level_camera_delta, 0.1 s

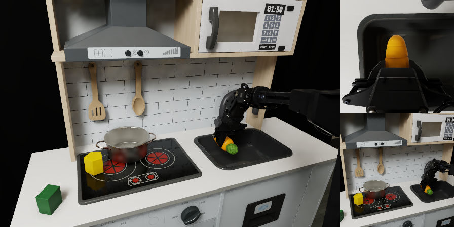R 174 327 571, -10 96 28, 94 0 35, 35. Camera 419, 2 40 92, 100 -4 0

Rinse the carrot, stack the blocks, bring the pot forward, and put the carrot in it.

R518529503498505499489
